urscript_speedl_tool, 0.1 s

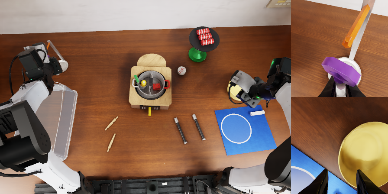R 391 697 287, -7 94 32, 64 -20 74, 33. L -415 688 433, -27 59 76, 94 -1 34, 11. Camera 796, 0 93 36, 100 0 0

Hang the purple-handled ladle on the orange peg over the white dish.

speedl(in_tool([0.002, -0.002, -0.004, 0.00, 0.00, 0.00]), a=5) # right
rq_move(165) # right
speedl(in_tool([-0.001, -0.006, 0.000, -0.04, -0.01, -0.02]), a=5) # left
rq_move(255) # left
